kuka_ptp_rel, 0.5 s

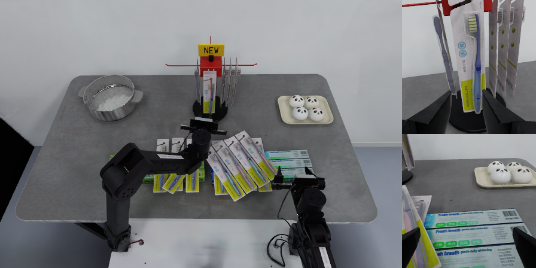R joints 3 2 0 -12 3 2, 239 -304 112, 97 -2 -26, -2 -100 -3, 92. L joints -46 110 58 47 -41 3, 435 14 175, 99 -9 -10, -10 -99 -9, 30. Camera -153 3 918, 56 3 -83, 2 -100 -2

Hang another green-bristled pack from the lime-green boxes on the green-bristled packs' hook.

L: PTP_REL {A1 -0.03, A2 -15.31, A3 -0.71, A4 -36.55, A5 7.88, A6 -10.04}
L: GRIP(29.7)
